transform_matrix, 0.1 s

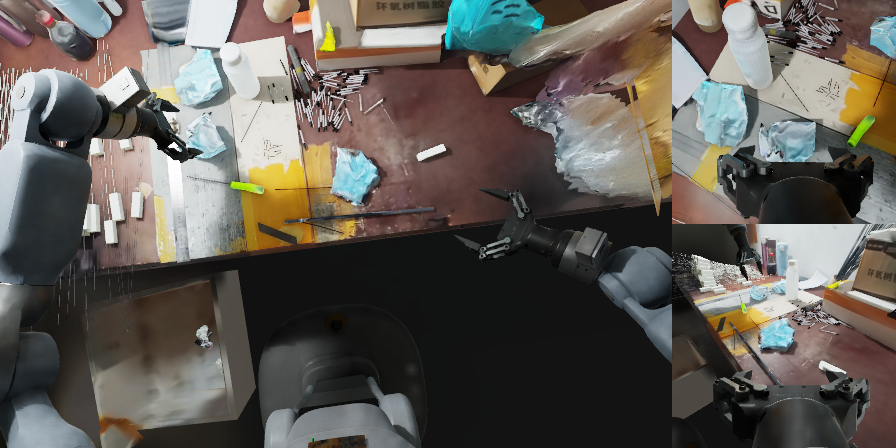R 400 -299 853, 51 66 -56, 79 -61 0, 103. L 645 232 811, 14 -32 -94, -92 -39 0, 103. Camera 334 -26 1646, 9 -2 -100, -13 -99 1
right matrix: 0.338 0.791 0.510 0.400 0.441 -0.612 0.657 -0.299 0.832 0.003 -0.555 0.853; gripper: 0.103
left matrix: 0.368 -0.920 0.138 0.645 -0.862 -0.393 -0.320 0.232 0.349 -0.001 -0.937 0.811; gripper: 0.103

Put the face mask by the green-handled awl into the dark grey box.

right matrix: 0.336 0.792 0.510 0.399 0.440 -0.611 0.658 -0.299 0.832 0.003 -0.554 0.853
left matrix: 0.367 -0.921 0.130 0.654 -0.863 -0.389 -0.323 0.221 0.348 0.006 -0.938 0.769
